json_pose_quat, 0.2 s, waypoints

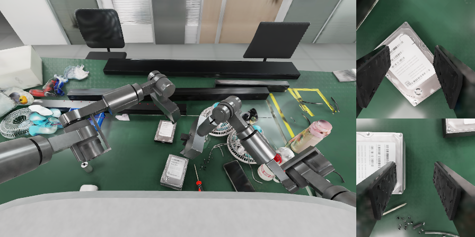R 461 -32 107, 11 35 -93, 97 -25 2, 38. L 636 38 109, 15 -16 -98, -76 -65 -1, 44. Base. Head 0 52. Camera 59 2 821, 63 0 -77, 1 -100 1
{"right": {"position": [0.461, -0.032, 0.107], "rotation": [0.106, -0.777, -0.602, -0.154], "gripper": 0.038}, "left": {"position": [0.636, 0.038, 0.109], "rotation": [0.043, 0.903, -0.415, 0.103], "gripper": 0.044}, "base": [0.000, 0.000, 0.000], "head": [0.001, 0.908]}

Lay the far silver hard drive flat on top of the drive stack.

{"right": {"position": [0.551, -0.017, 0.093], "rotation": [0.054, -0.742, -0.639, -0.196], "gripper": 0.000}, "left": {"position": [0.632, 0.080, 0.101], "rotation": [0.044, 0.792, -0.595, 0.132], "gripper": 0.052}, "head": [0.000, 0.904]}
